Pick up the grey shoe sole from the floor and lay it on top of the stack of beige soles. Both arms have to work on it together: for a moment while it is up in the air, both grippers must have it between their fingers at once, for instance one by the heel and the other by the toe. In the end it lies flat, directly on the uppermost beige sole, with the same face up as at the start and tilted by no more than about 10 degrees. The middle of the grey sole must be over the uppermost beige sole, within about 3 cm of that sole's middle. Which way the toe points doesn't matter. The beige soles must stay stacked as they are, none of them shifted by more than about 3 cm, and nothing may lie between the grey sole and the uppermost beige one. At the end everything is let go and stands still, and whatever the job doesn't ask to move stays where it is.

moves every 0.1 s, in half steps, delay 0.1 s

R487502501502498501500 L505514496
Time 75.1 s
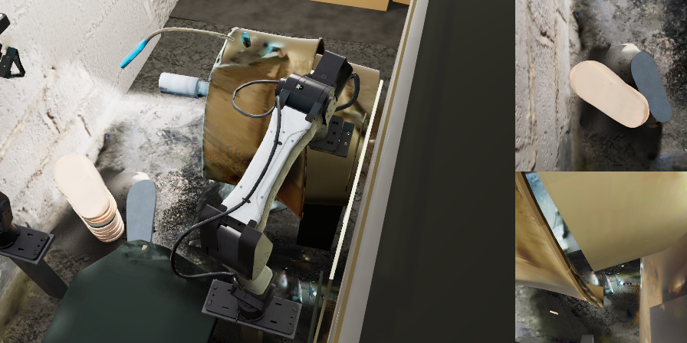C555 R526687398513590541596500471098 L354685449512589543596501472098

R474502501503496500500 L513528492497498500500
R453506500504490501500 L523550485496494502500
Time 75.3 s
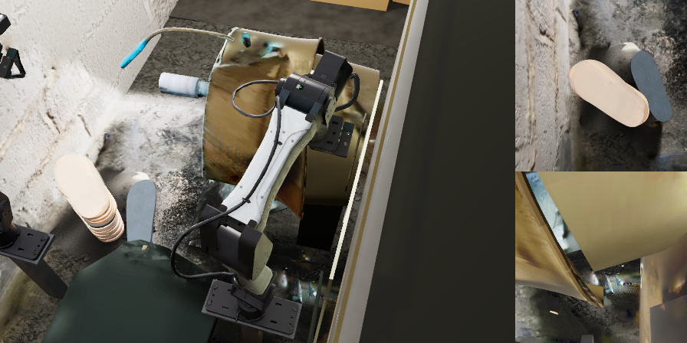C555 R525688399512591540596500472098 L354688448512590541596501471098

R437504498507490500500 L530558482497492500500
R444500496509492501500 L524548488502490501500
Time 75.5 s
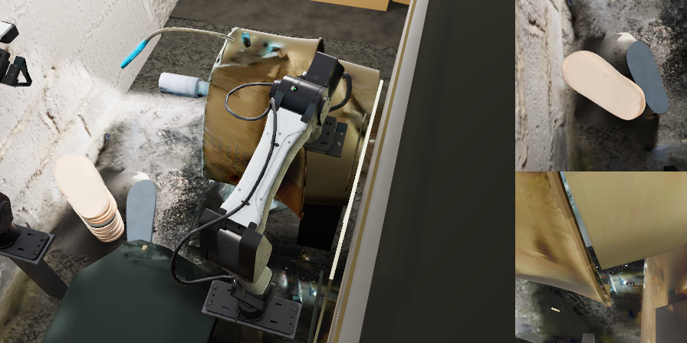C555 R520689399510590541597500477098 L358694446512592537595500470098

R444500499510494500500 L523548492503486500500
R443506500510494500500 L526552494504486501500
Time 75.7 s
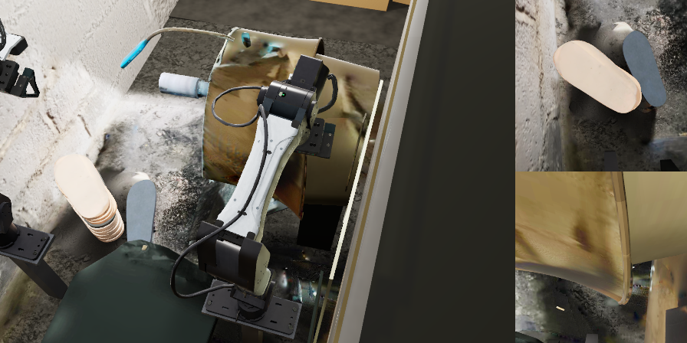C555 R515689398509590544598500480098 L360699444511593536596500471098

R434510502509492501500 L530564490503484500500
R456504503509498501500 L520540497506486499500
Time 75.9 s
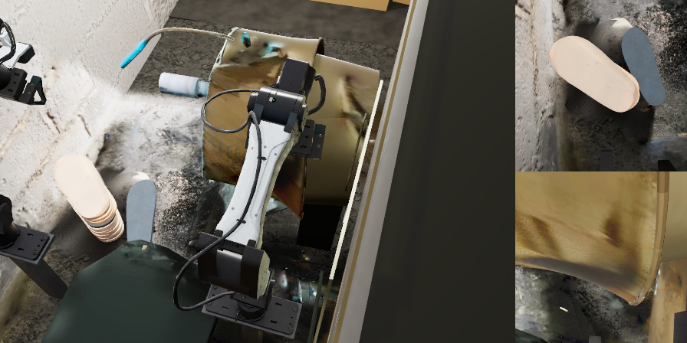C555 R509690398506589545599501485098 L363705442510594534596500472098

R458504504510498503500 L517538500506484499500
R453510503510498503500 L522544501506484499500
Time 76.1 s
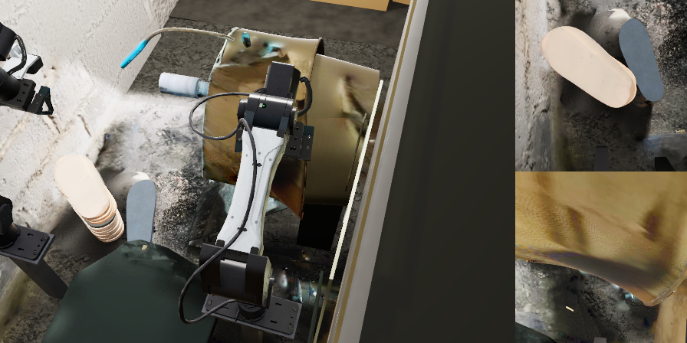C555 R506690398505588547599501486098 L364709441509594533597500475098

R437516501510494503500 L530564490500486500500
R456506503509498501500 L521544495503488500500
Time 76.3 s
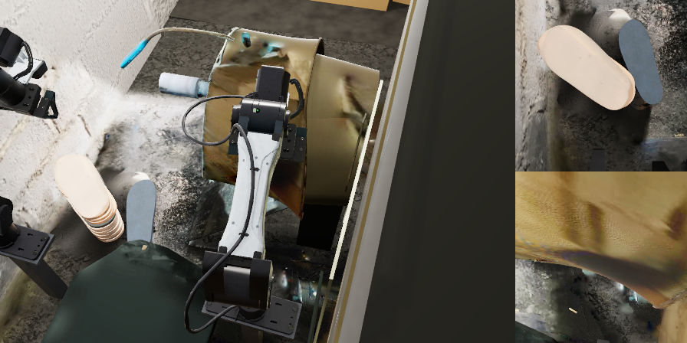C555 R500693398503588548600502491098 L367715439508595531597500476098

R459506505512498501500 L521542498504486498500
R456512505512498501500 L523546499506484499500
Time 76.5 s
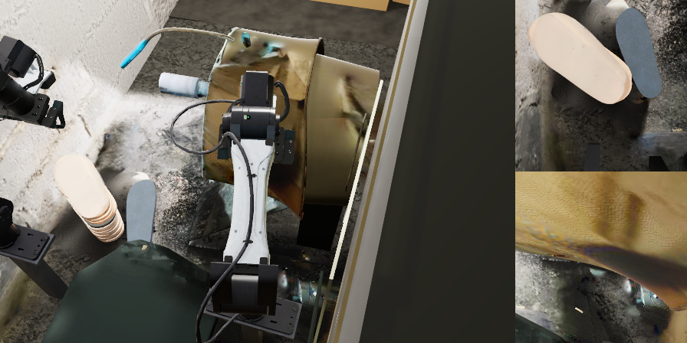C555 R497693398502587549600502492098 L368719438507595531598500478098

R442520502512494501500 L530564490502486501500
R460510503509498501500 L521544495503486500500
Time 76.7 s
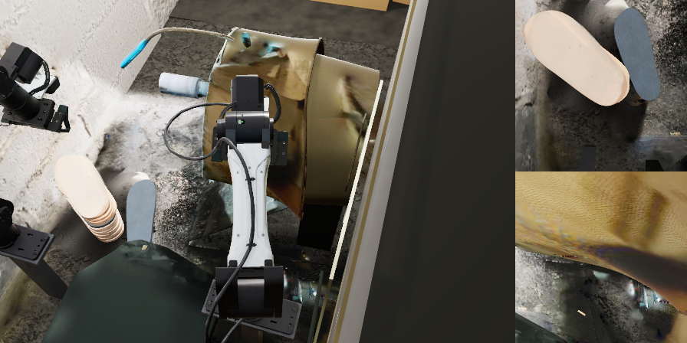C555 R491696397499587550600502497098 L371725436506596529598500479098

R462510507512500501500 L520546500503484500500
R460514508512500501500 L523554499503484500500
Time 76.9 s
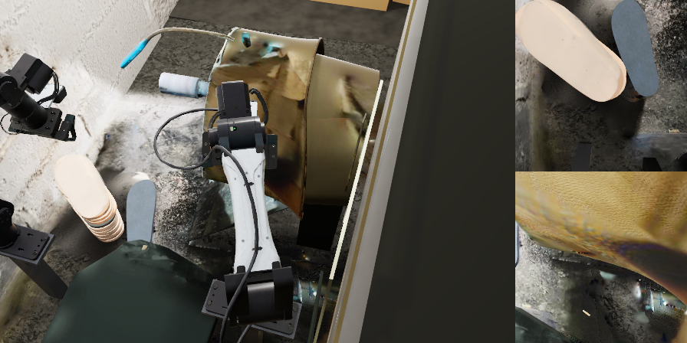C555 R488696397499586552600503498098 L372728436506595529598500482098

R443524503513494502500 L530574490497486500500
R462512504512500504500 L522554494499488502500
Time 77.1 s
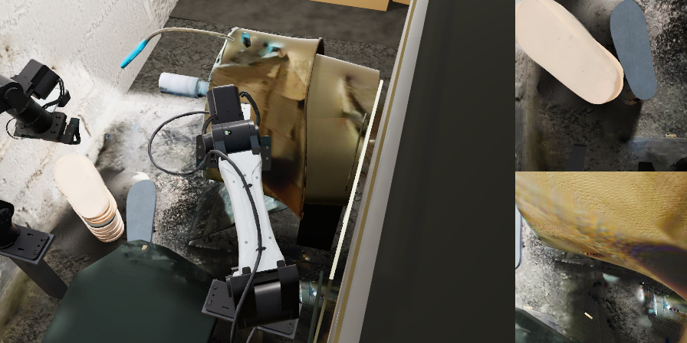C555 R483700396496585552600502503098 L375734433505596527598500483098

R464512508513500502500 L523552499500486500500
R459514509513500502500 L524556500503486500500
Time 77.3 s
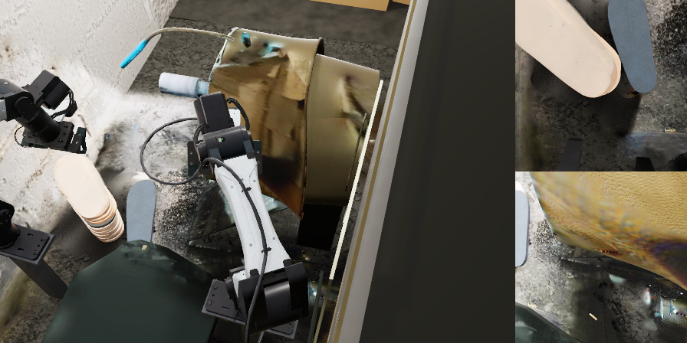C555 R480701396495584554600503504098 L377738433504597526599500485098

R444526506513494502500 L529574491499486502500
R462516507512500504500 L519556494499488502500
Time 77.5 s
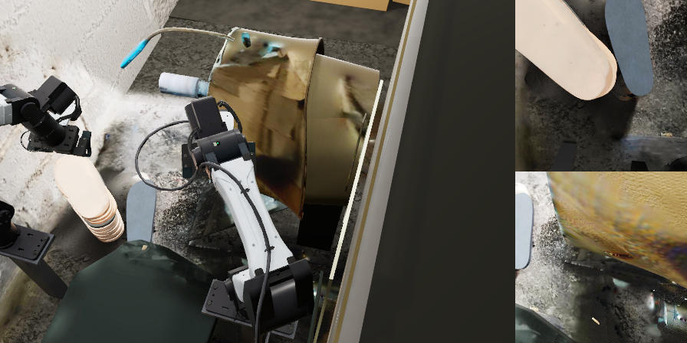C555 R475704396493584554600502509098 L379745431503597524599500486098

R466516510514500505500 L521552498500486500500
R461516509516500505500 L526556499503486500500
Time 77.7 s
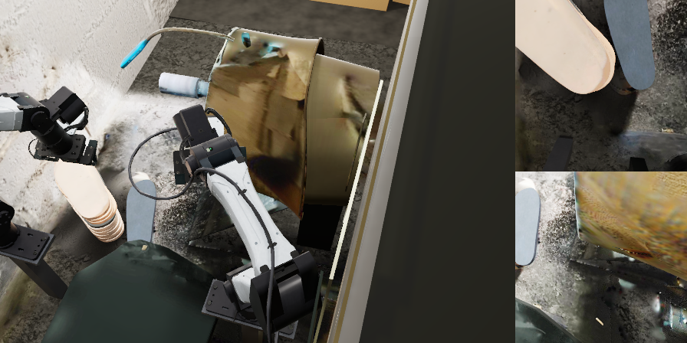C555 R472706396492583555599502510098 L380749430502597522599500488098

R448528504515494503500 L530576490499486502500
R462516507512498504500 L520558493499488502500
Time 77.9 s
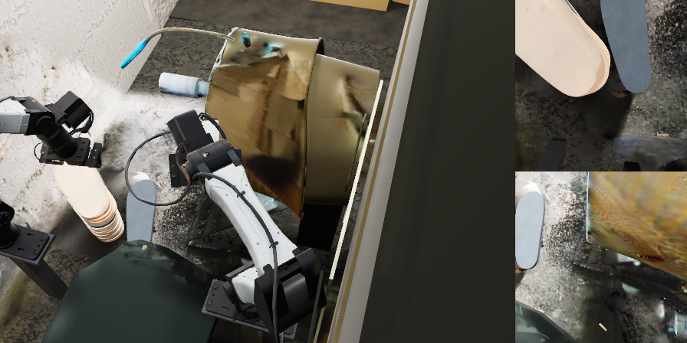C555 R468709395490582556599502515098 L383755428501598520599501489098

R465516511514500505500 L521554495500486500500
R459520512515498506500 L526556499501486498500
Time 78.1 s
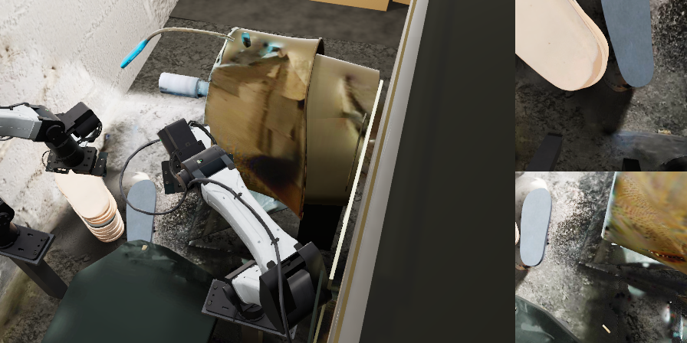C555 R465711395489581558599502516098 L384759428501598519600501492098

R448536507514494505500 L528576488499486502500
R464522508512496504500 L517558490499488502500
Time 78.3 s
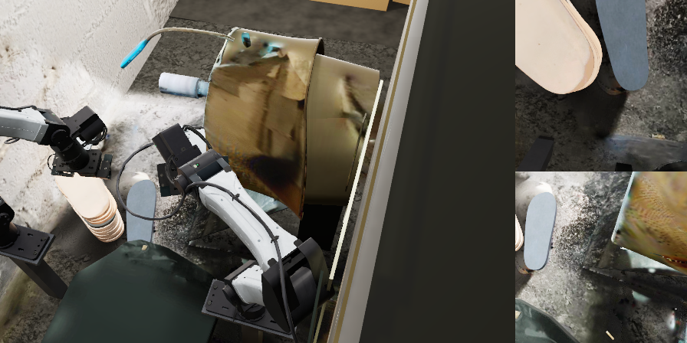C555 R461715394487580558598502520098 L387765426500598517600501493098

R462520512514498505500 L520556493500488500500
R459524512514496505500 L525560496501486498500
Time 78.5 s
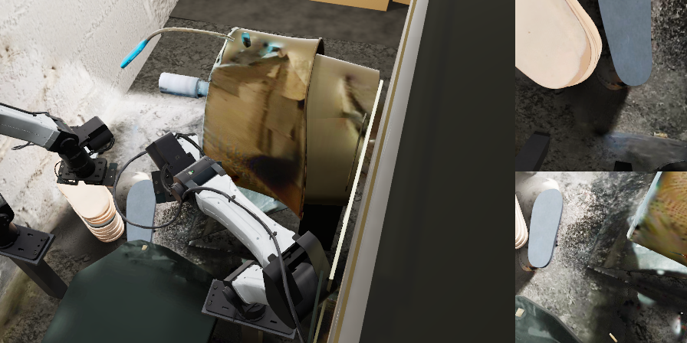C555 R459717394485579560598502521098 L388769425499599517600501495098

R448540507514492505500 L529578487497488500500
R464528508511496505500 L518560489497490500500
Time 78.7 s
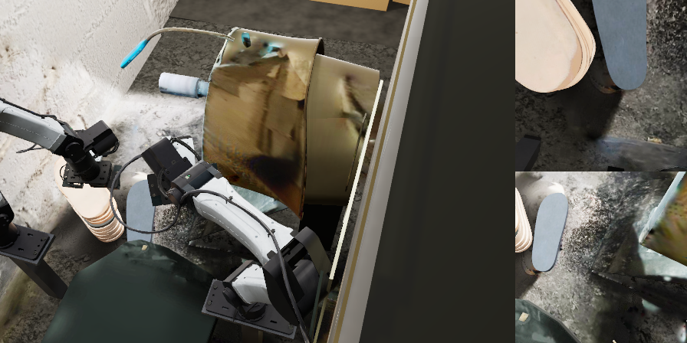C555 R455721394483578560597502525098 L390776424498599515600502497098

R463524510512496507500 L520558490498488499500
R457524511514496508500 L524562490497488498500
